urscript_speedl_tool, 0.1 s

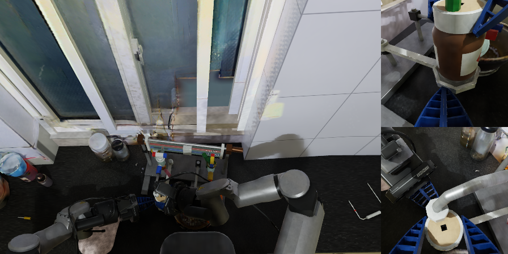R -130 1154 293, -65 71 27, 38 0 92, 48. L -174 1241 296, 87 38 32, 35 1 -94, 0. Camera 1316, -1 89 45, 100 2 0

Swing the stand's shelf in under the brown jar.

speedl(in_tool([-0.017, 0.004, 0.014, 0.00, 0.00, 0.00]), a=5) # right
rq_move(244) # right
speedl(in_tool([0.000, 0.000, 0.000, 0.00, 0.00, 0.00]), a=5) # left
rq_move(255) # left
